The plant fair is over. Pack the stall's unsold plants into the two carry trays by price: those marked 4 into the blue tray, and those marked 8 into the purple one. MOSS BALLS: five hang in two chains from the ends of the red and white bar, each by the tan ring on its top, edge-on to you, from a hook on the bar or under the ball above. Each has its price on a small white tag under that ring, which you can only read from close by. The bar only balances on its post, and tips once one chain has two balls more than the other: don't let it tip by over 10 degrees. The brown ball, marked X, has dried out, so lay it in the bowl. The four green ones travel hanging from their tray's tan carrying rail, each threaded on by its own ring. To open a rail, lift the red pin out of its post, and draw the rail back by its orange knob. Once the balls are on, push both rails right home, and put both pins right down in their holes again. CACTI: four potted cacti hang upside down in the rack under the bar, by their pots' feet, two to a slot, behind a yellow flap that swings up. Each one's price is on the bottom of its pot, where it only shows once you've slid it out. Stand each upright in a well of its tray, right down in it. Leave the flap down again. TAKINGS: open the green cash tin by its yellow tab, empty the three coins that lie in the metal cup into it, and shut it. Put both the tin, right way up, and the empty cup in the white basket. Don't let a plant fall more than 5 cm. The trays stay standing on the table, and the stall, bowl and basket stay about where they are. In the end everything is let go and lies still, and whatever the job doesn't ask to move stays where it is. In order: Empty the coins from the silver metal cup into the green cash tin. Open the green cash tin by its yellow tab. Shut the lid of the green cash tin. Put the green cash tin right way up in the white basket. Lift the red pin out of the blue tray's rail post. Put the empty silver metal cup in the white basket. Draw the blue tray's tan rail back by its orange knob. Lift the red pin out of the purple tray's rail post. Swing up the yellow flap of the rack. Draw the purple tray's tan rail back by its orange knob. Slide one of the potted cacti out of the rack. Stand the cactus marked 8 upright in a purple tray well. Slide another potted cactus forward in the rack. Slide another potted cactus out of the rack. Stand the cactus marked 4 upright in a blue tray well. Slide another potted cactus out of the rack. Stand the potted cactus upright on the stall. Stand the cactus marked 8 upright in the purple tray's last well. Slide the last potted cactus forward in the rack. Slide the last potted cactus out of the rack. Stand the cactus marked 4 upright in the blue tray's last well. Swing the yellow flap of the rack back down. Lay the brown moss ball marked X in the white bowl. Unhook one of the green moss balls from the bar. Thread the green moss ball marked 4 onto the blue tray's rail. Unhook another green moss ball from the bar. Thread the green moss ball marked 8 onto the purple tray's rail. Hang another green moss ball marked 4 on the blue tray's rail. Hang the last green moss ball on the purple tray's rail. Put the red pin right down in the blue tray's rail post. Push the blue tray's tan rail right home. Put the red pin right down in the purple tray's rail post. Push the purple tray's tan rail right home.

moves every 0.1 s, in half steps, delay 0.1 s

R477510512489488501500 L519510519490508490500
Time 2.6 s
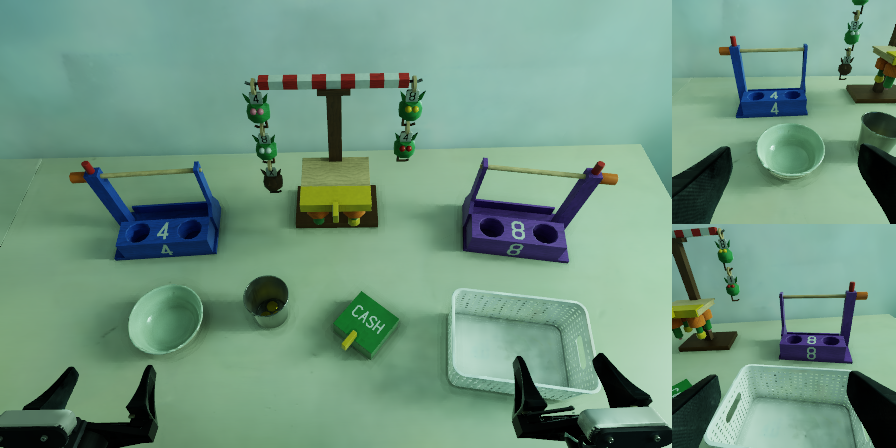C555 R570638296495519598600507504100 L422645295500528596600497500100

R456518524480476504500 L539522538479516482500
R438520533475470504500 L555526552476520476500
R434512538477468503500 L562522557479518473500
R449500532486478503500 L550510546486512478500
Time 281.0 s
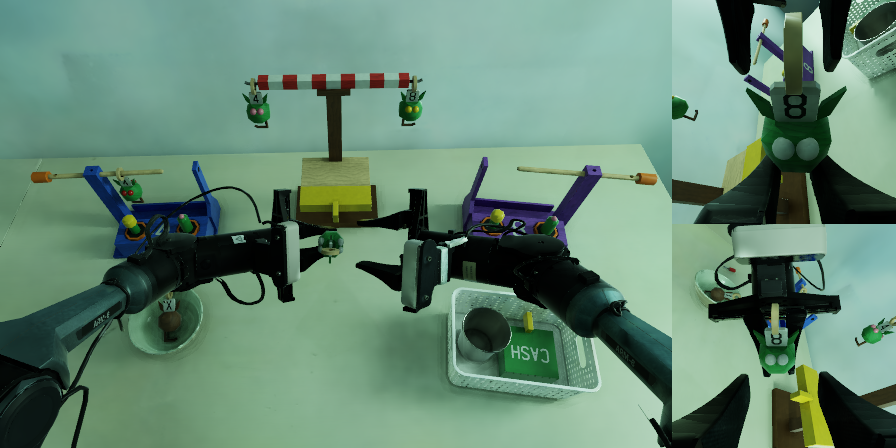C555 R506627335413533536505433574053 L496639345585537537500571429023

L504502507
L503500505
hold
hold
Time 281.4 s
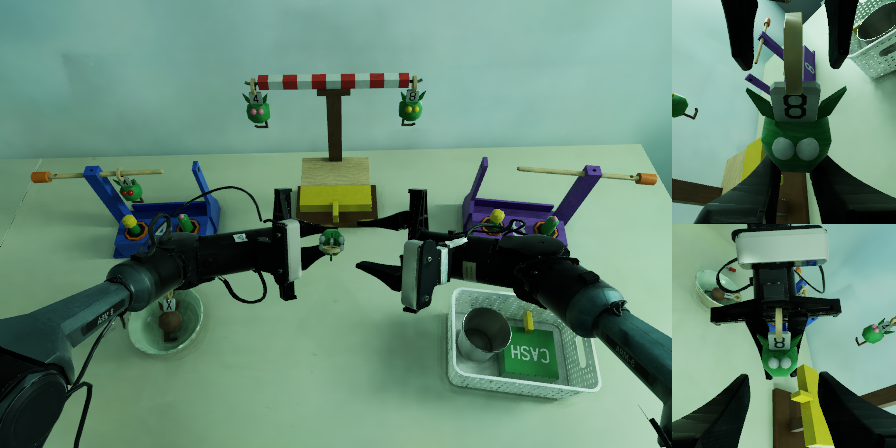C555 R506628335413533536505433574053 L496640346585537537501570429023

hold
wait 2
R485504506499500503500
R468510512
R458512515
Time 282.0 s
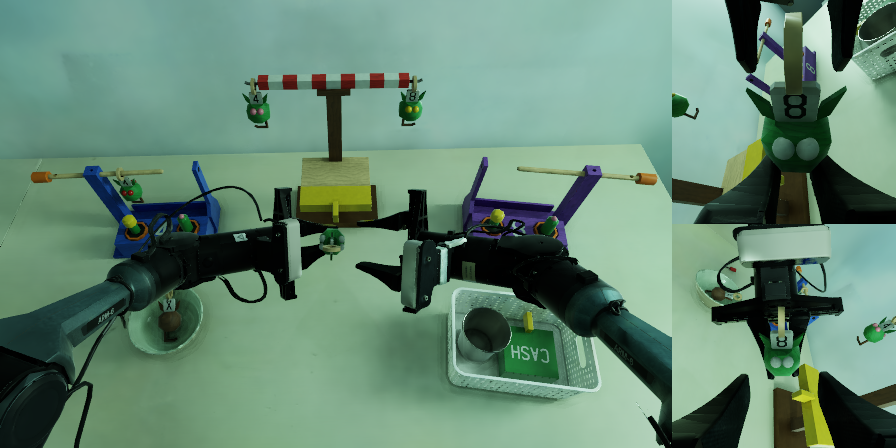C555 R506629335413534536505433575053 L496640346585536537501570429023

R459504517502500504500
R466500518
R477496517
R481496515505504502500
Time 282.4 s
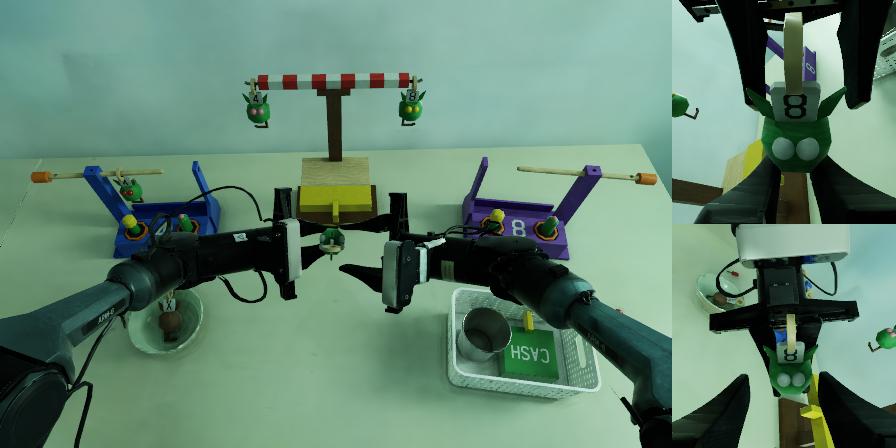C555 R500631336412533534505435576053 L496640346585536537501570429023

R481496515505504502500
R481496515
R481496515
R481496515
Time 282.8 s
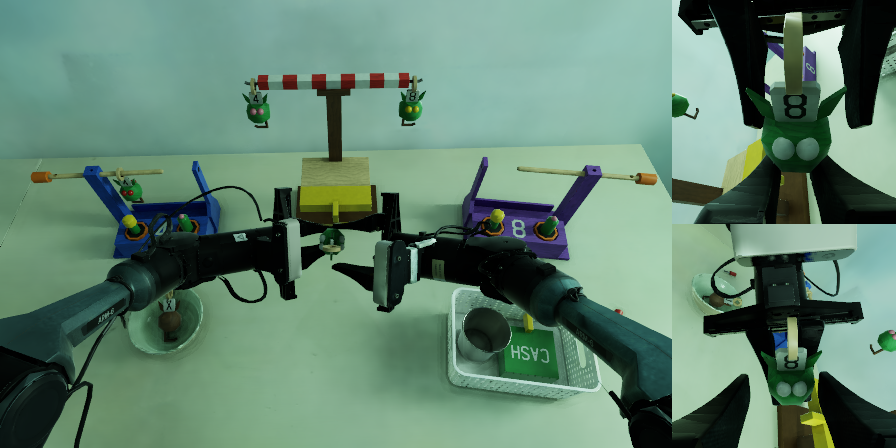C555 R498632337412532534505434575053 L496640346585536537501570429023

R482496514
R486494512
R491492509
R493490508
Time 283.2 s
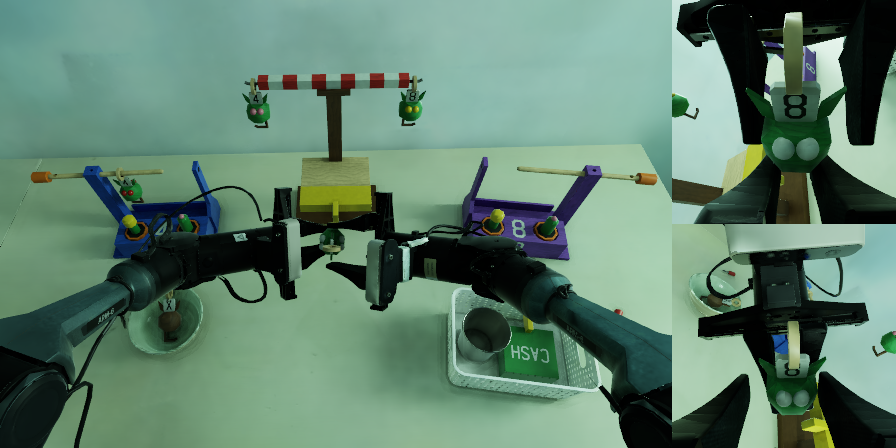C555 R496633338412532534505434575053 L496640346585536537501570429023

R496492509
R496490509
R496490509
R497492506
R497496504
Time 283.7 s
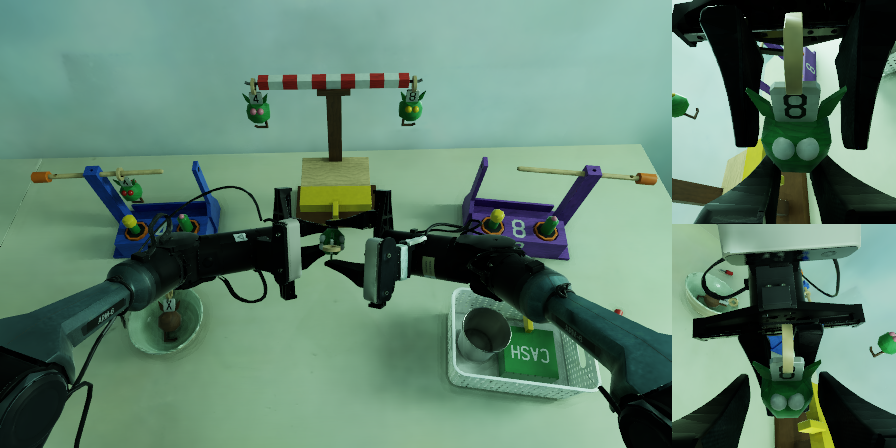C555 R495632339412532536506433574053 L496640346585536537501570429023

R498498501500502500475
R500500500500500500475
R500500500500500500488
R500498500500500500494
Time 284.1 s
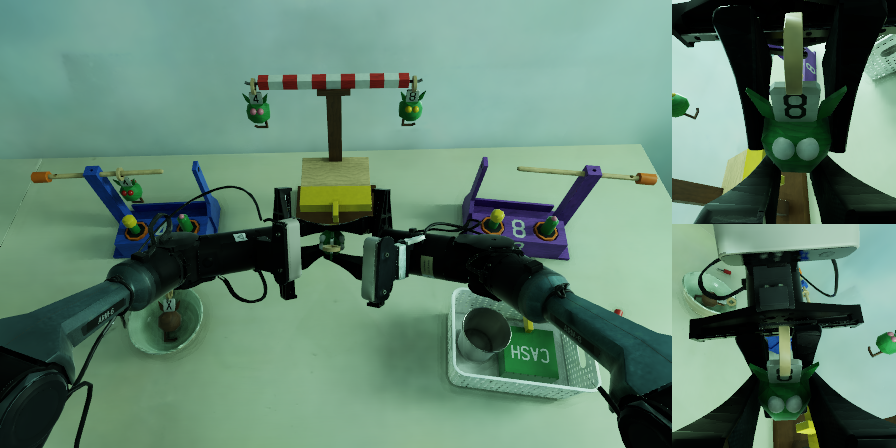C555 R495632339412532536506433574036 L496640346585536537502570429023

R500498500500500500493
R500500500500500500493
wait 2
R500500500500500500504
R500498500500500500490
hold
R500500500500500500504
L500500500500500500516
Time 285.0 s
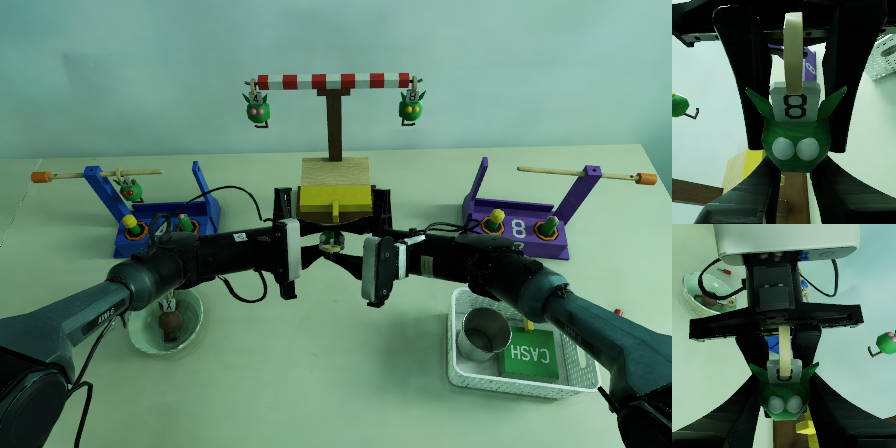C555 R495632339412532536506433574036 L496640346585536537502570429023

R500500500500500500490 L500500500500500500516
L500500500500500500510
R500500500500500500504
hold
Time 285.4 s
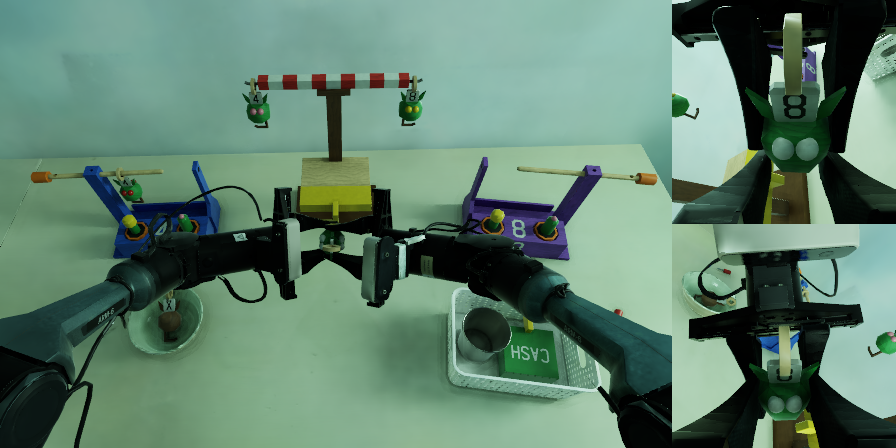C555 R495632339412532536506433574036 L496640346585536537502570429038

R499500498500500500490
hold
R500500500500500500504
L482496492
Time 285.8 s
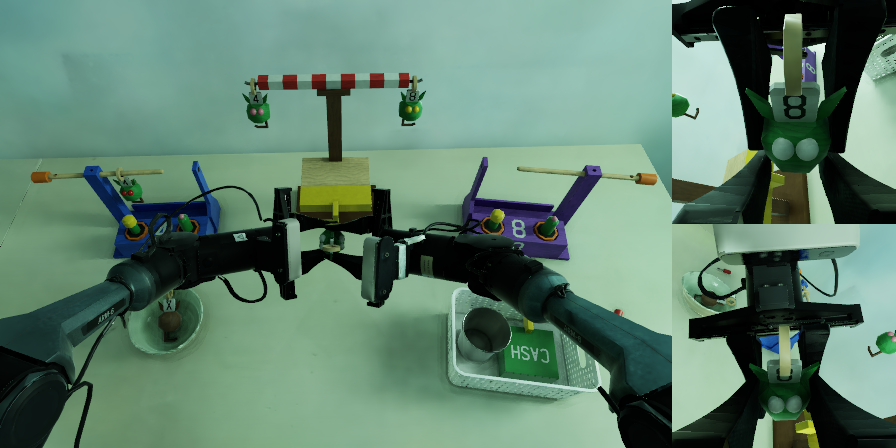C555 R495632339412532536506433574036 L496640346585536537502570429038

R500500500500500500490 L470490486
R500500500 L463488481
R500500500498500501504 L473490483
L477492483
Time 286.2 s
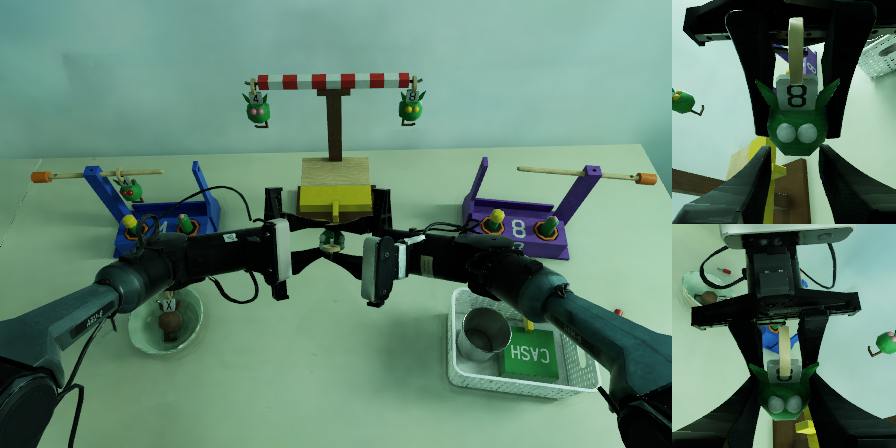C555 R495632339412532536506433574036 L493638345586535538502570429038

R500500500500500500490 L479494482
L479494482
R500500500500500500504 L480496484
R500500500 L480496484
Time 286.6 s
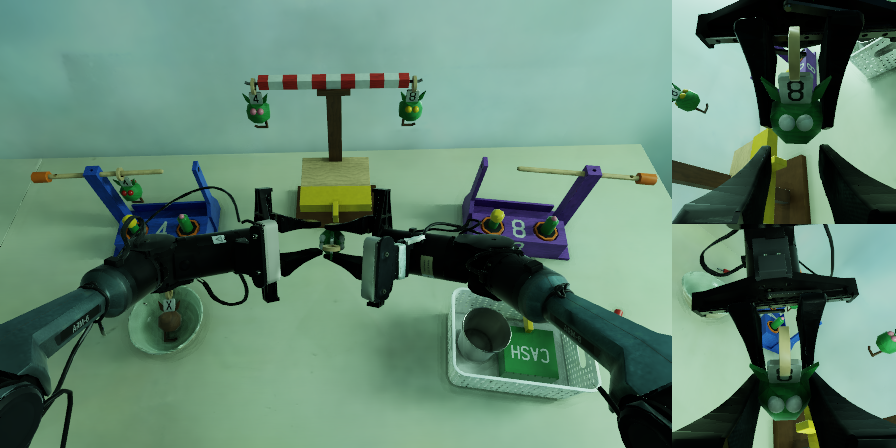C555 R495632339412532536507433574036 L490637344586535538502570429038

R500498500500500500490 L480496484
L480496484
R500500500500500500504 L486498487
R500500500 L492500489
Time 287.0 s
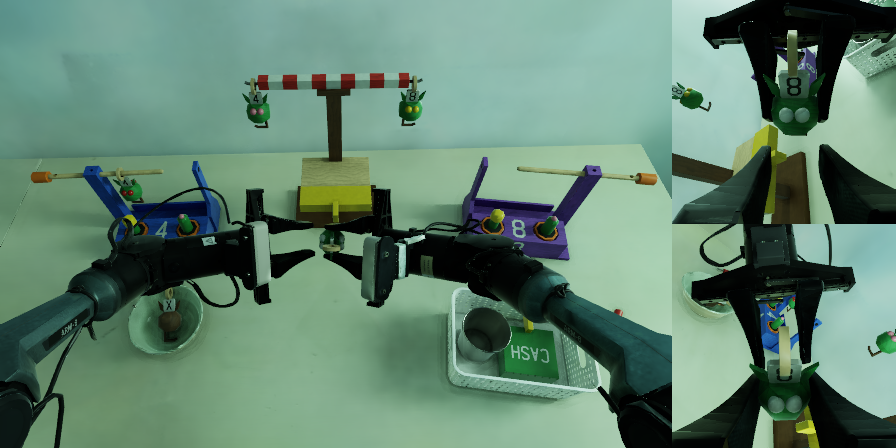C555 R495632339412532536507433574036 L487636343586535538502570429038

R500500500500500500490 L494500489
L497500490
R500500500500500500504 L495500491
L497502490
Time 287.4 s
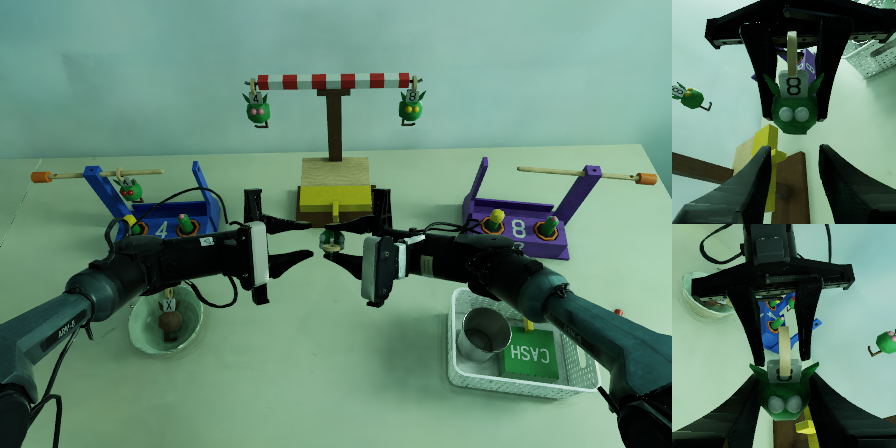C555 R495632339412532536507433574036 L487635342586535537502570429038

R499500498500500500490 L496502493
L498502496
R500500500500500500504
hold
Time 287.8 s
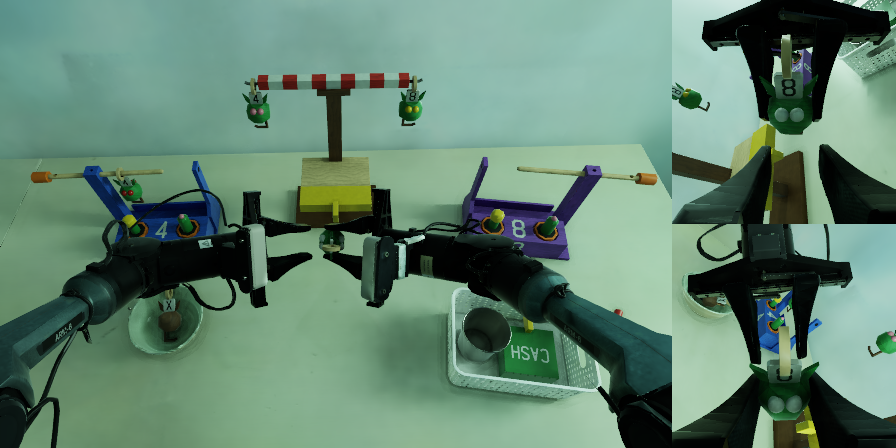C555 R495632339412532536507433574036 L486636341586536537502570429038

R502500499500500500490
R524504512494514506490 L492492515496484500518
R545510526490528510504 L485484531490470498518
R564514534487540514500 L479480545486458499508
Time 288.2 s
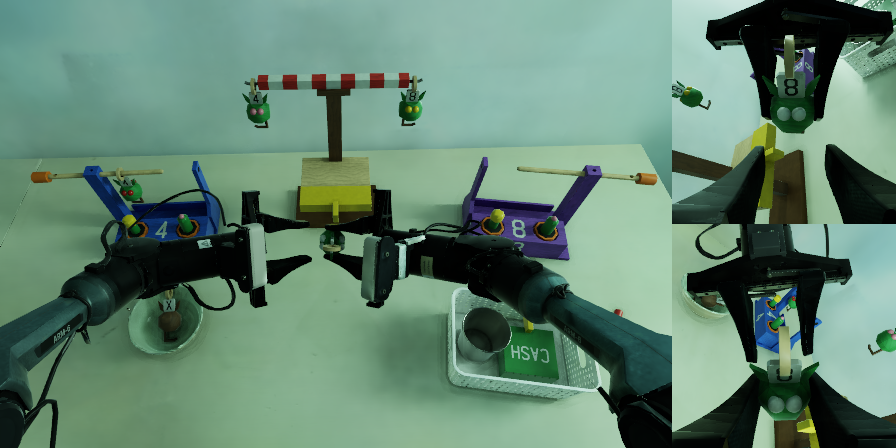C555 R496633339413531538510435576036 L485635342584536540504569428052

R577510543487548514490 L478478552484452495500
R580508544487550514490 L480474552484450491500
R580508544489548513504 L479470554485450490500
R582510543489548513500 L479466554486452487500
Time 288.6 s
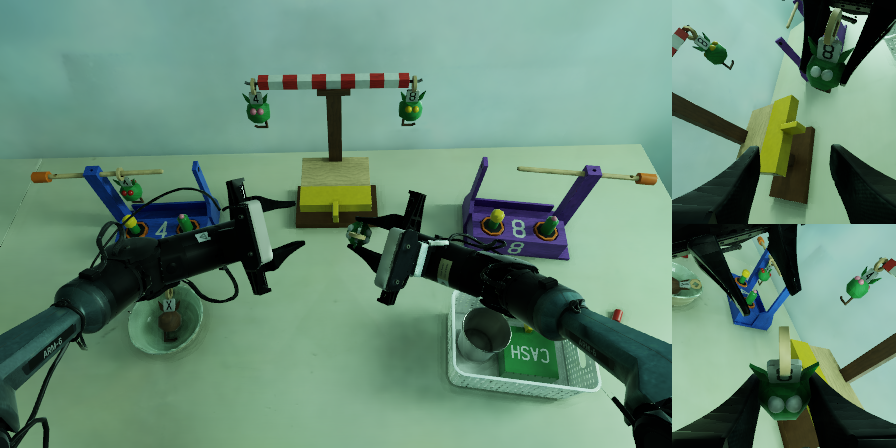C555 R507636345423530556533443575036 L481633349573540556523562425056

R584510543489548513490 L479466554485452485500
R586510542489548513490 L480466552486452482500
R586510542488548511504 L480466552488452482500
R588512542488548511500 L479466550488452482500
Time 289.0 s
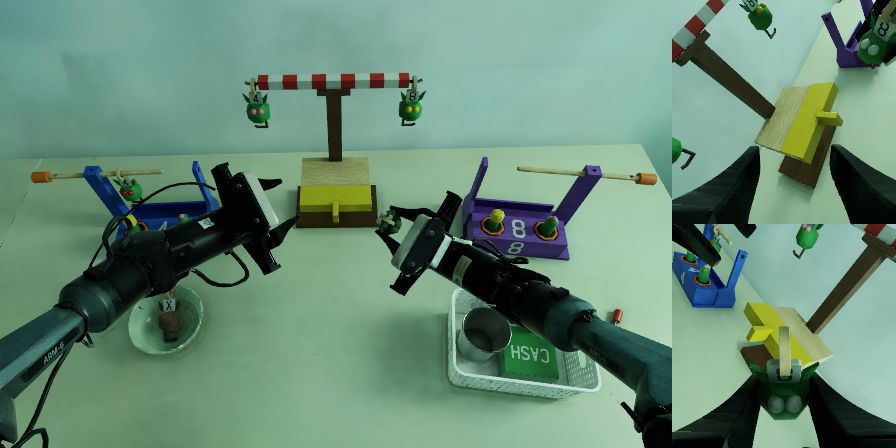C555 R519638352438530573556452567036 L477629356559541570547553429056

R590512541488548511490 L479468550487454480500
R590514541489548513490 L478470548488454477500
R591514542487546514504 L480474547488454477500
R562512528491532509500 L488490533490468485500
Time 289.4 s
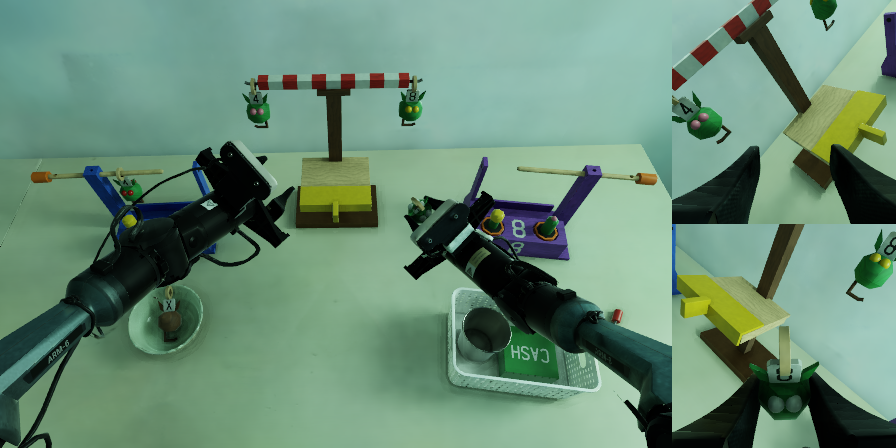C555 R533640359457532585576461553036 L473623363544539581569543441056

R562516528491532509490 L488494533490470485500
R568516534490534510490 L488492536491466482500
R556512529492526506504 L491494530492472486500
R563512532491530509500 L490494532493470483500
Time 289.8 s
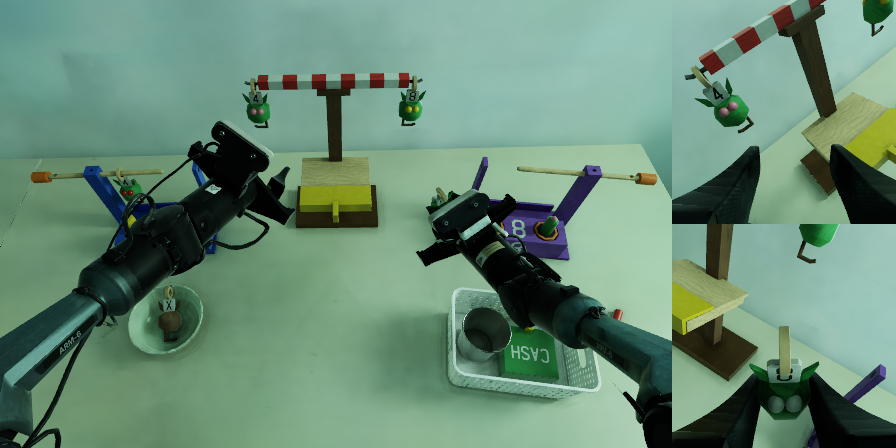C555 R543643363472535589587469539036 L471621368533539586582533453056

R569514536490534512490 L489490535493468483500
R556512529494528510490 L493494529494474489500
R563512530492530511504 L491492530495472487500
R571514535490534515500 L488492533492468481500
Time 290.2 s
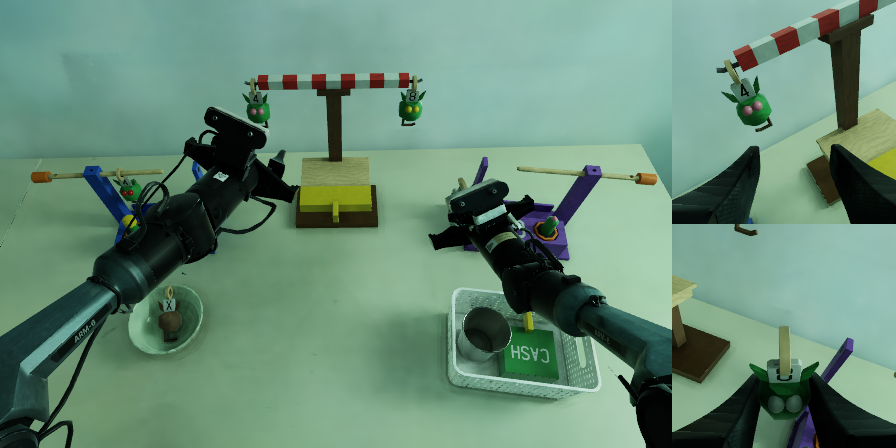C555 R551645368484539591594477526036 L469619373523539589591524466056

R558510528492526511490 L492494527494474485500
R563512530491528514490 L489494526493472483500
R570516533492532515504 L488492529493468479500
R555512527495524512500 L494496523496474484500
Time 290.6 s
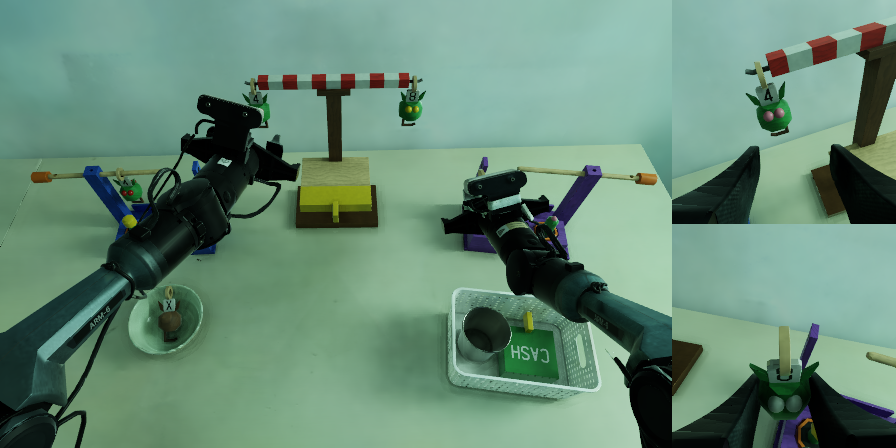C555 R560647373496543590598486511036 L466617377513539591597514480056

R561514529494526514490 L493496524495472482500
R564516531493528517490 L492494527496470480500
R555514527494524514504 L494496523496476484500
R546524527497518511500 L498502513497484490500
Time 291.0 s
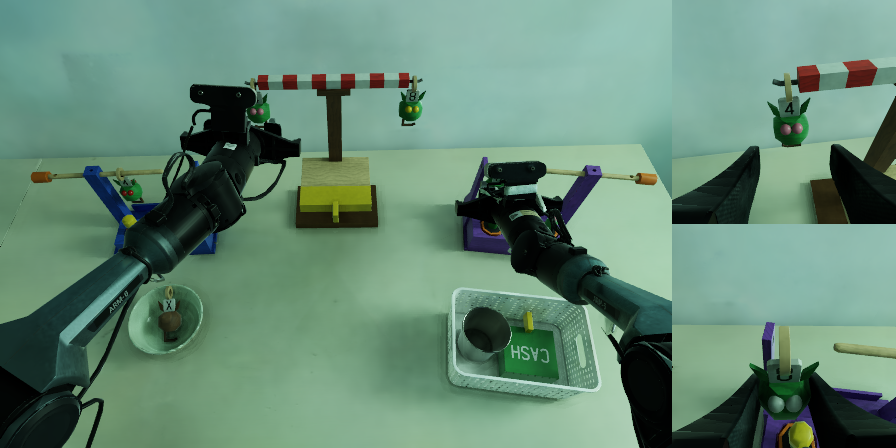C555 R569649378505546589600497495036 L464615381503540592600503496056

R535530527498512505490 L503506505496492497500
R530532527498510505490 L505508502
R527524524499508503504 L507506501
R521514523503506501500 L507506501
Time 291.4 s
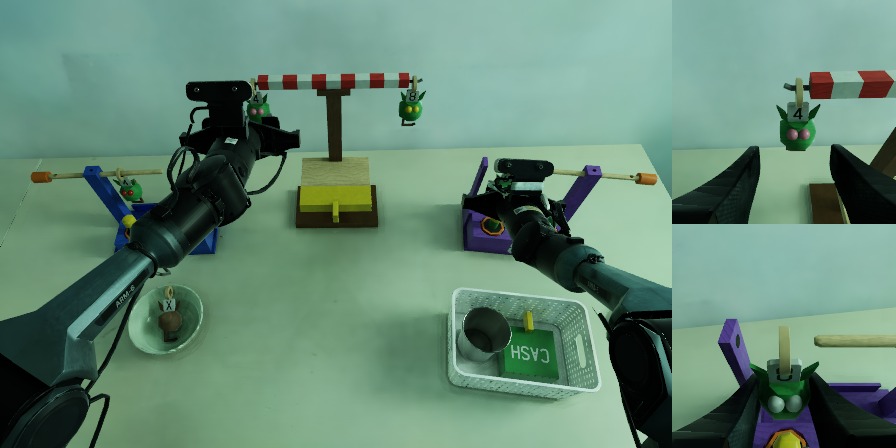C555 R574655381509549586599502488036 L464614382500540592600499500056

R518510520504504498490 L505504502
R517510518 L503504501
R517506518504502495504
R515504519504500495500
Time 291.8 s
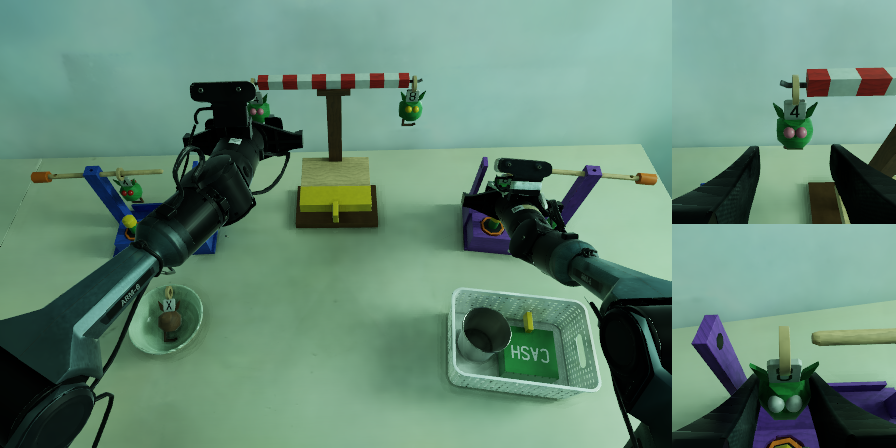C555 R575658384510551586599504486036 L465615382499541591600499501056

R515502519506500494490
R514502518507500496490
R513498511505500497504
R514494509504502495500
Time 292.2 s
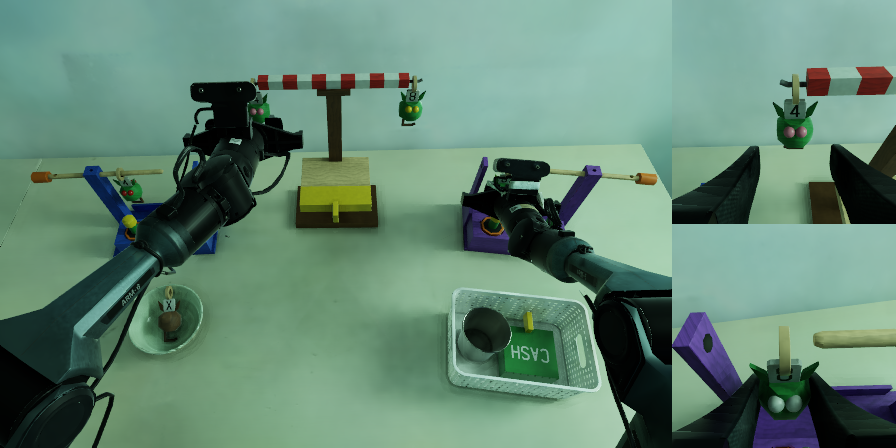C555 R575661385510551586599504487036 L465615382499541591600499501056

R511490508504502495490
R512490505504502495490
R509492504504500495504
R509494504
